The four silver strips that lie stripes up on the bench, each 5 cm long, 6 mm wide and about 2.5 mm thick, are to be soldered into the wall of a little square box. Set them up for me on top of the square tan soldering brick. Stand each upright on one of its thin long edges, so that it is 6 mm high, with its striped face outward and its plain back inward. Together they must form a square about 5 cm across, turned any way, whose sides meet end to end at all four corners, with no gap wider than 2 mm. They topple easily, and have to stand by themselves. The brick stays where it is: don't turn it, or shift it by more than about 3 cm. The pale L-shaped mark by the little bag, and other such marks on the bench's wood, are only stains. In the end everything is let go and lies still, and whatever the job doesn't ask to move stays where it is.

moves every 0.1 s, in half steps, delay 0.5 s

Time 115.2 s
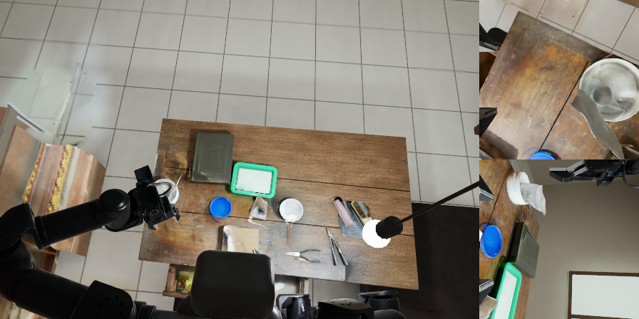C569 R502806284461504592592500539079e600768233 L443799305506599487592499540060e371720267

hold
hold
hold
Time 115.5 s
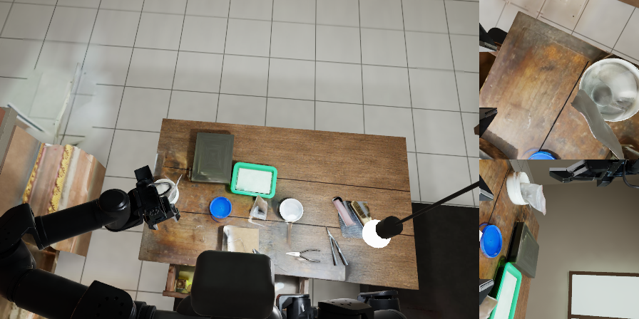C569 R502806284461504592592500539079e600768233 L443799305506599487592499540060e371720267

done
